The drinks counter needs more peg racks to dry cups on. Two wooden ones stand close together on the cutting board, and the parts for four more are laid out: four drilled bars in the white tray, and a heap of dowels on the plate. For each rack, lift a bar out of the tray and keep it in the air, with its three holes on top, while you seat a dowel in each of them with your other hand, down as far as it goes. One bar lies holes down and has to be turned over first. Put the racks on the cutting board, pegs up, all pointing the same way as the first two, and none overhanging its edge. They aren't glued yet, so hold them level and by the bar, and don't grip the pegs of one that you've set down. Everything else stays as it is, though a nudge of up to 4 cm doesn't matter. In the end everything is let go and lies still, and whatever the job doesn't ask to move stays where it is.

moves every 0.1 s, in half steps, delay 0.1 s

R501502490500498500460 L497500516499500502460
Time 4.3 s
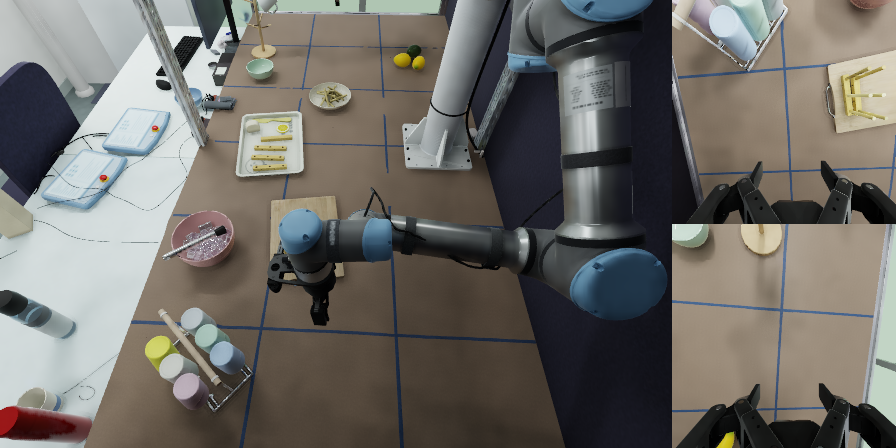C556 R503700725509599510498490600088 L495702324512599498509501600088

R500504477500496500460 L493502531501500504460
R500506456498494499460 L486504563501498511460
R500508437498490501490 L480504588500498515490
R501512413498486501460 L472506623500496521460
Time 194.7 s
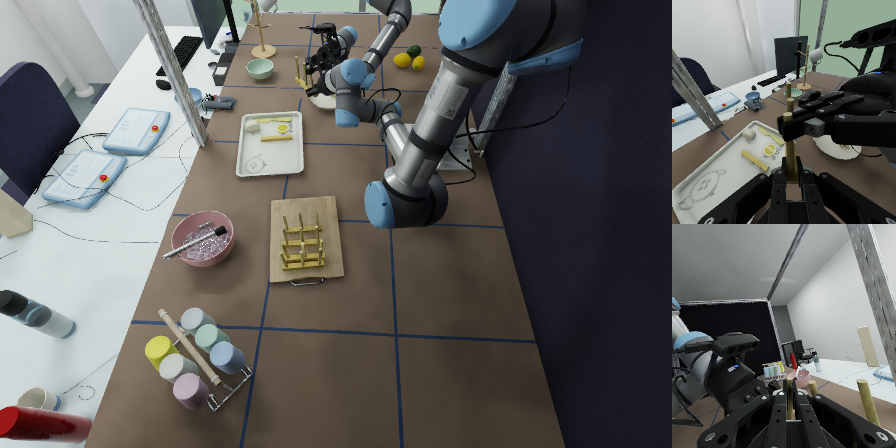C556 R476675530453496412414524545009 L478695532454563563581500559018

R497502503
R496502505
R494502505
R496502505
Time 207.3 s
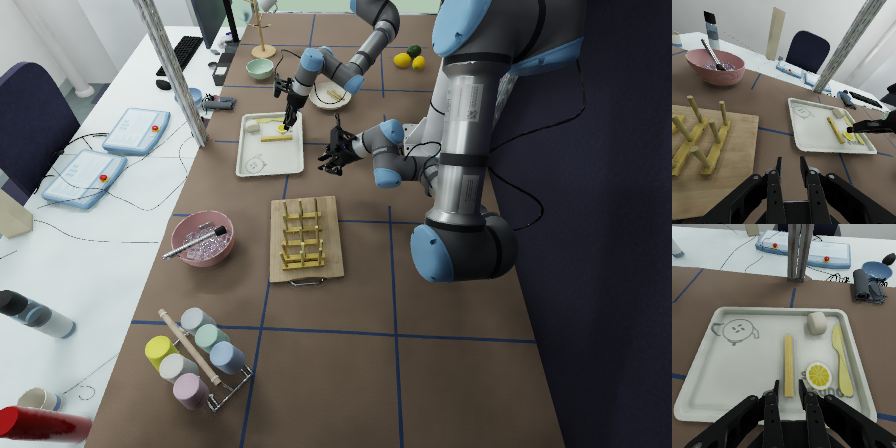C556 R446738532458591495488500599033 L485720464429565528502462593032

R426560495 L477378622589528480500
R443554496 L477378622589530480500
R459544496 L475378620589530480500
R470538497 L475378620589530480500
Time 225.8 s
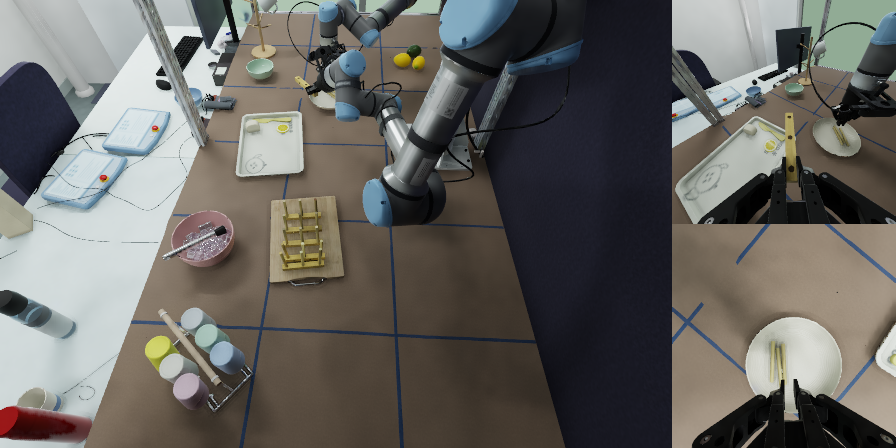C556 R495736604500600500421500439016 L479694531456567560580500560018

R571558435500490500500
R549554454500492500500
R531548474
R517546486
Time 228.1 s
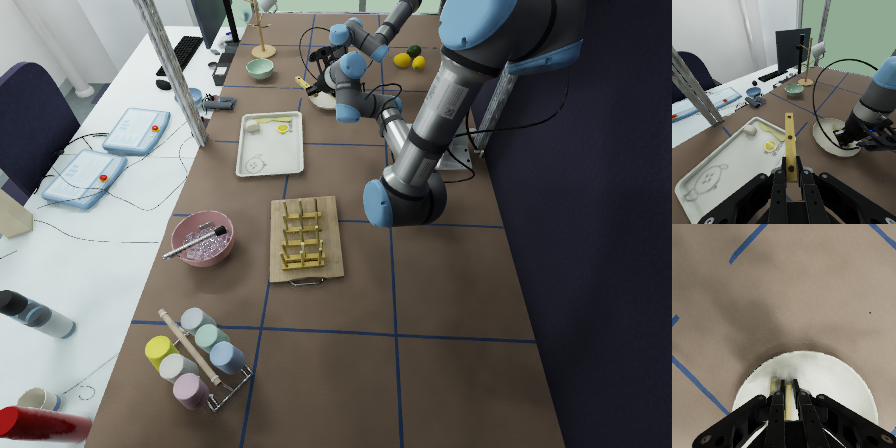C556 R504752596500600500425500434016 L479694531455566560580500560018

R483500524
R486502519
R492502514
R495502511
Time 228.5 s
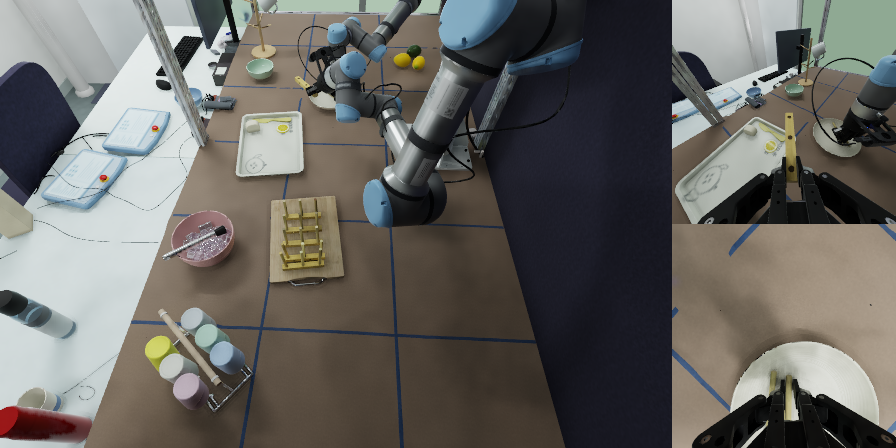C556 R502753599500600500425500434016 L479694531455566560580500560018

R498500508
R498500506
R499500504
hold
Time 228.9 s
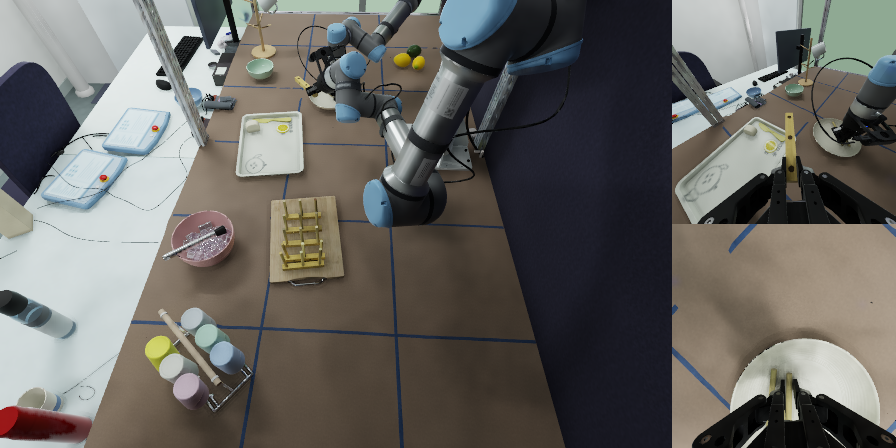C556 R501753599500600500425500434016 L479694531455566560580500560018

hold
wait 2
R500500500500502500485
R501500498500502500485
R501500498500502500485
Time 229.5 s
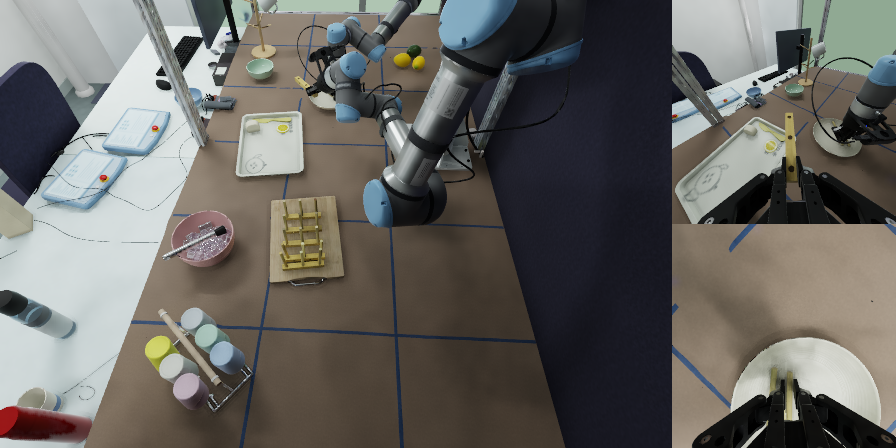C556 R501753600500600500424500434016 L479694531455566560580500560018

hold
R501500498500500500492
R501500498500500500492
R501498498500500500492
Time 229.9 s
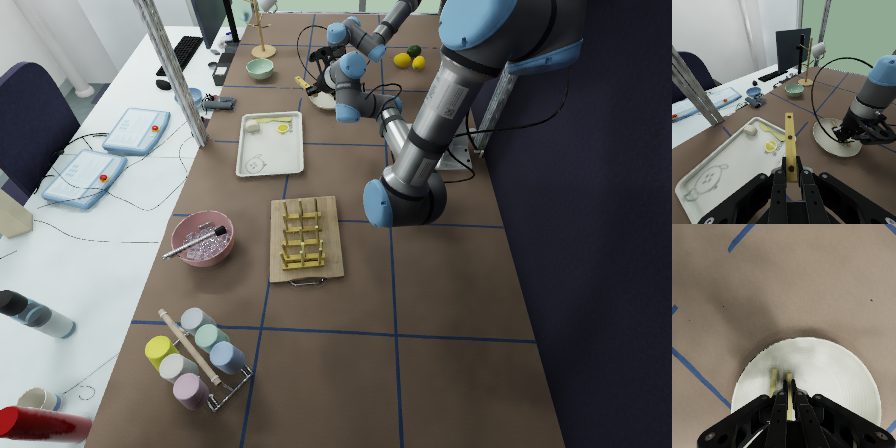C556 R501753600500600500424500435008 L479694531455566560580500560018

R501496498
R501486498
R501476498
R501450498
R500428500
R493396494492506500492
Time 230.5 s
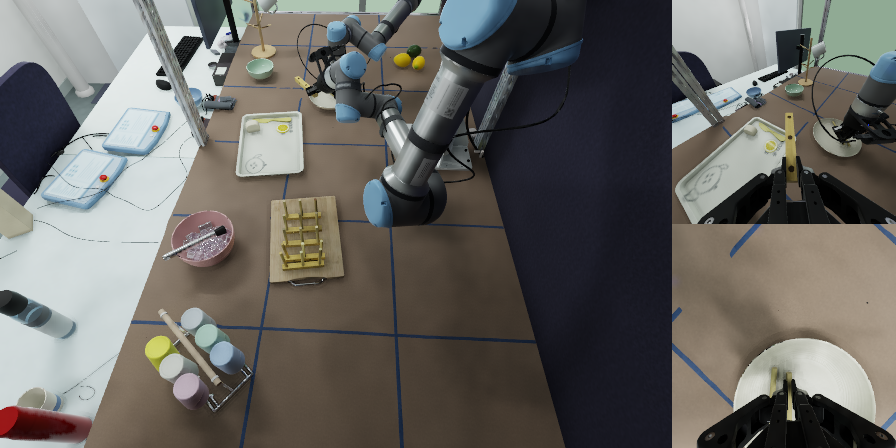C556 R501750599500600500424500435008 L479694531455566560580500560018

R487372486484512497492
R476358468466524496492
R466352453450534494492
R457356441439544495492
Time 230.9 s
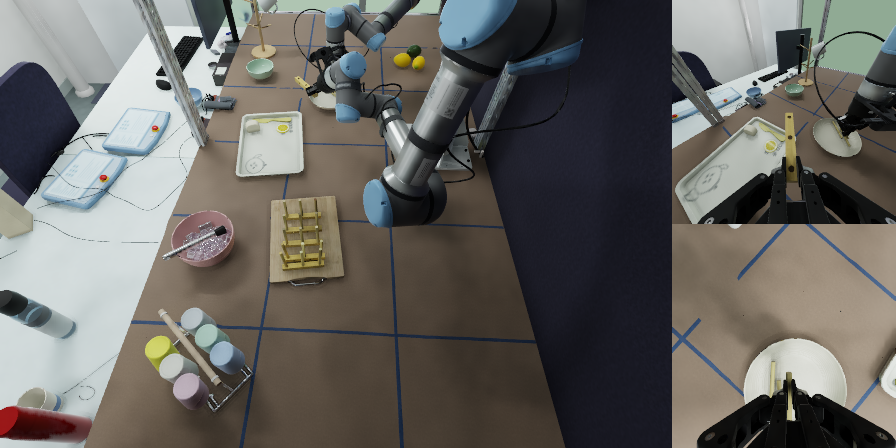C556 R500736597501600494421497439008 L479694531455566560580500560018

R453360434431548492492
R451364432427550493492
R449368433428552491492
R449370433426552491492
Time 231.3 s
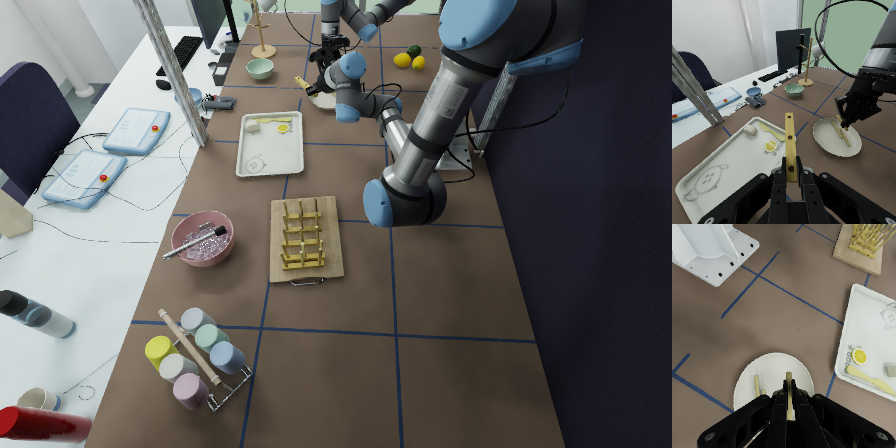C556 R494720589499594467410484459008 L479694531455566560580500560018

R448370435426552491492
R449370433426552491492
R449370433426552491492
R449368433425552493492
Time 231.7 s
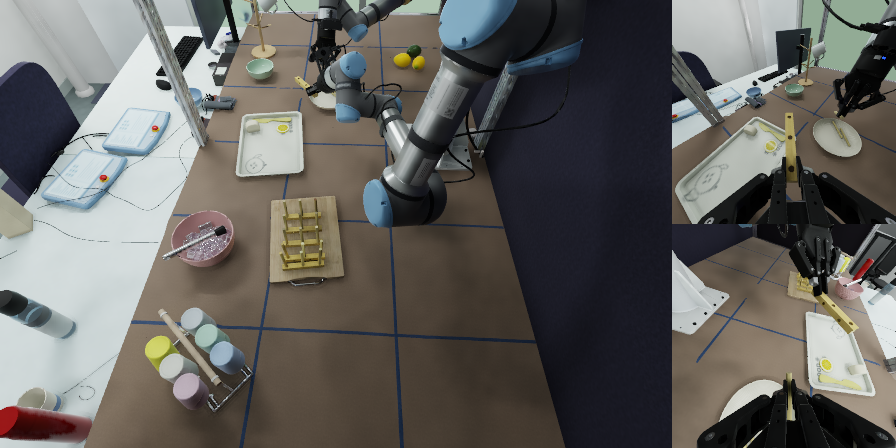C556 R488704580491580441403479486008 L479694531455566560580500560018

R446368434423552492492
R446368434423552492492
R446368434423552492492
R444372427423552492492
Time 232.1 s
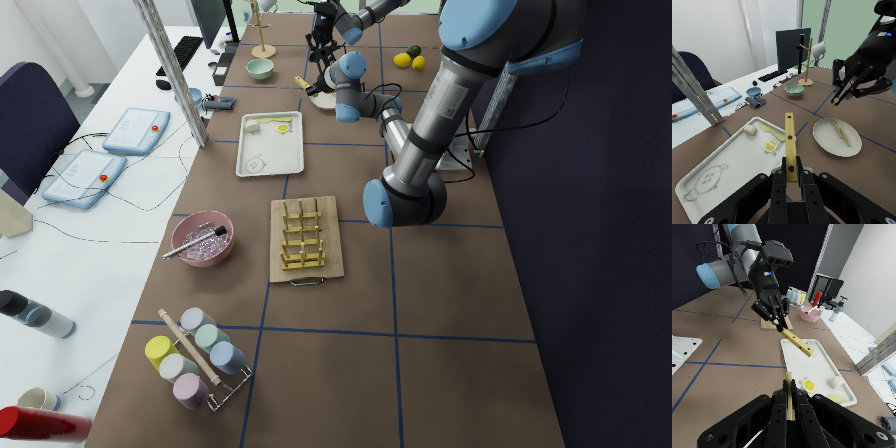C556 R481689572477559422403481514008 L479694531455566560580500560018

R442374420424552490492
R437404409434544491492
R434432397446536492492
R439468401464524496492
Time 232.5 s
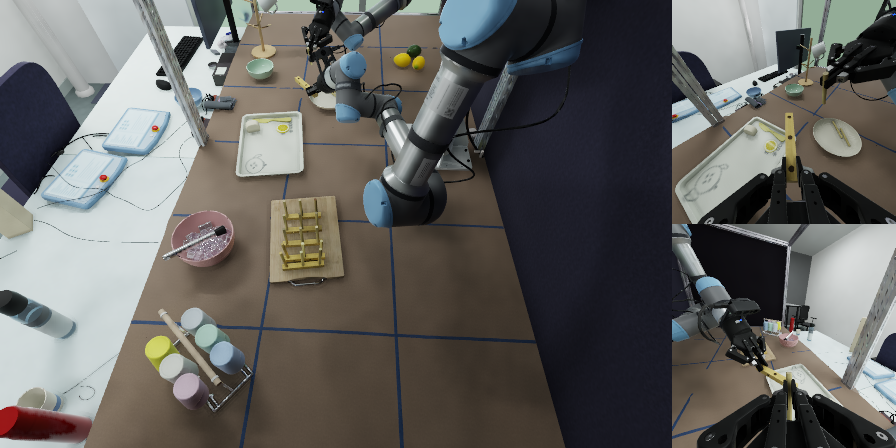C556 R474675563461535415408493539008 L479694531455566560580500560018

R446494407478516498492
R461506428488508499492
R472512448494504500492
R484510468
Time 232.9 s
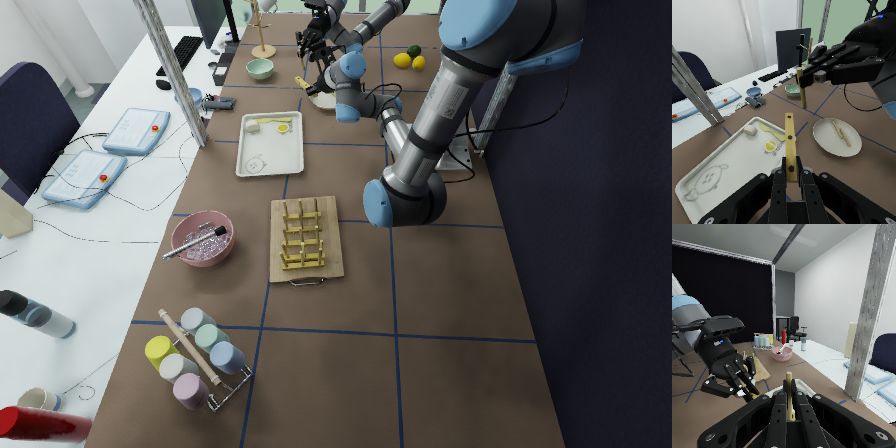C556 R467672552455525414412499547008 L479694531455566560580500560018

R491506483
R496504491
R497502495
hold
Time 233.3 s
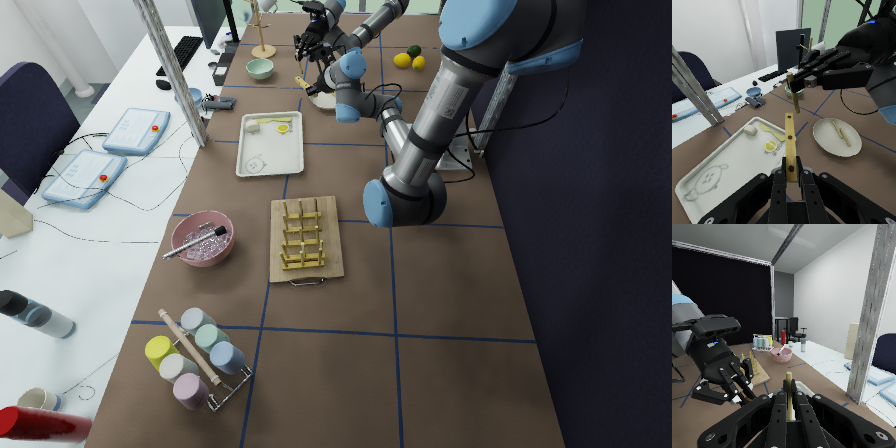C556 R465673549454524414412500547008 L479694531455566560580500560018

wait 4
R497502497
R492506493502500499492
R485510487
R480514484
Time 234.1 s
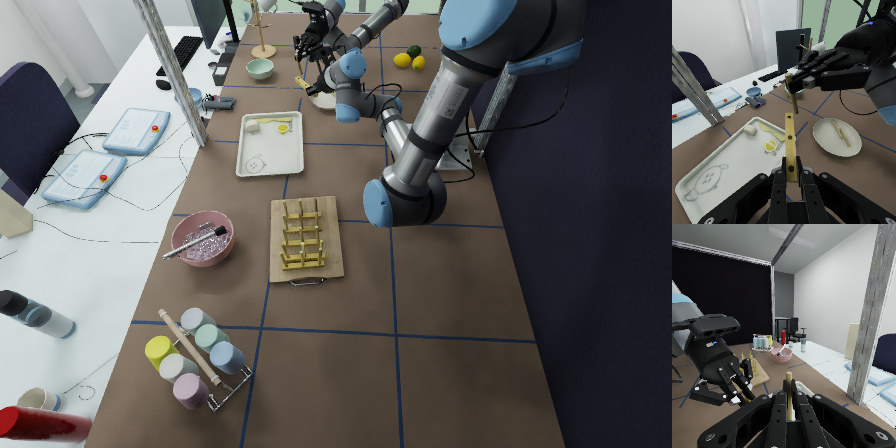C556 R465674548454524414412500547008 L479694531455566560580500560018

R479514486
R481512488502500499492
R486510492
R491508495
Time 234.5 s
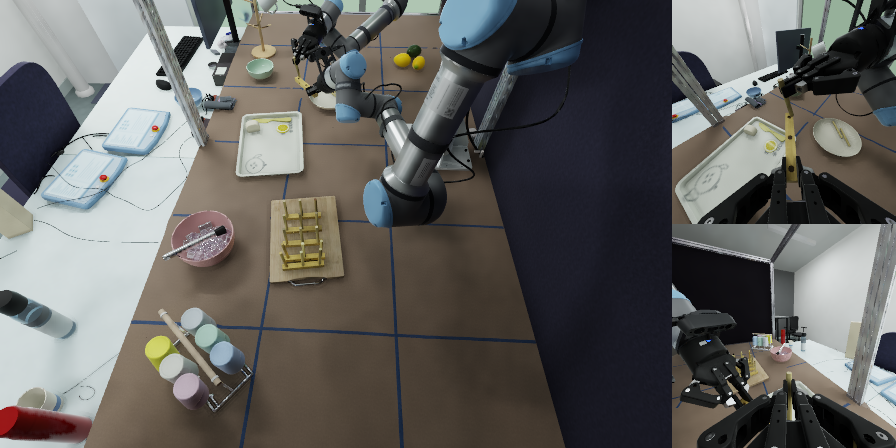C556 R463675546454525415412500547008 L479694531455566560580500560018

R494506498
R496506501
R498506499
R498504499
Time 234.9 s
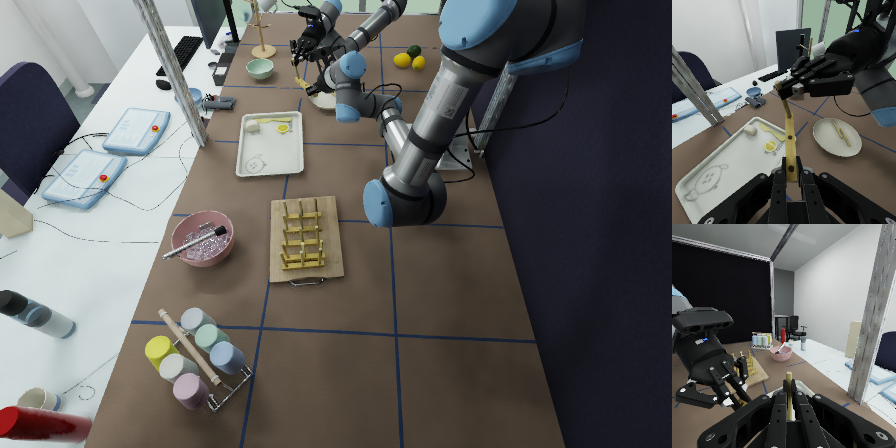C556 R462676546455526415412500547008 L479694531455566560580500560018

R499504498
R499504498
R499506498
R499506498
